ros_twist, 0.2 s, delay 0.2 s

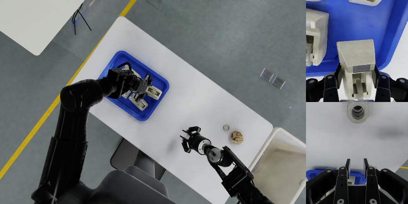R 282 -64 128, -6 42 -91, -99 -14 0, 29. L 375 227 101, 17 -26 -95, 98 8 16, 50. Camera 306 148 1003, 3 2 -100, 56 -83 0

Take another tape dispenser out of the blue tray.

right_twist: {linear: {x: 0.000, y: 0.000, z: 0.000}, angular: {x: 0.00, y: 0.00, z: 0.00}}
right_gripper: {position: 0.029}
left_twist: {linear: {x: -0.061, y: -0.100, z: 0.001}, angular: {x: 0.01, y: 0.00, z: 0.04}}
left_gripper: {position: 0.009}
